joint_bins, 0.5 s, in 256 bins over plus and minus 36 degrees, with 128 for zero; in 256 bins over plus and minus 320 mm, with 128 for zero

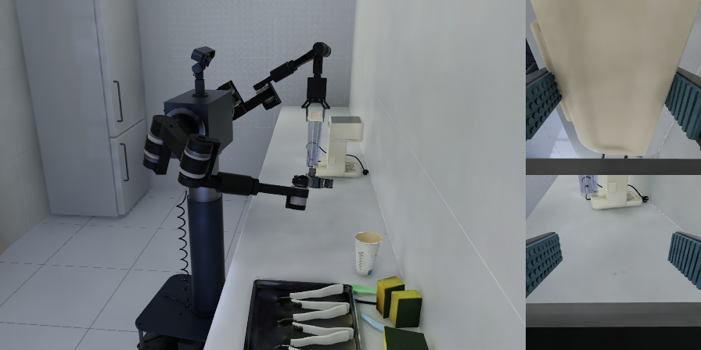R joints -18 48 -75 156 51 -93, 537 -16 166, 3 94 -35, 100 -3 -1, 84. L joints -31 25 -71 70 -116 66, 463 452 307, 2 -25 -97, 99 15 -2, 69. Torso joints 188. Base. Camera 761 -1811 852, -23 91 -34, 97 24 0

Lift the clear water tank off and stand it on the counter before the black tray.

128 128 128 128 128 128 255 128 128 128 128 128 128 85 128 129 118 128
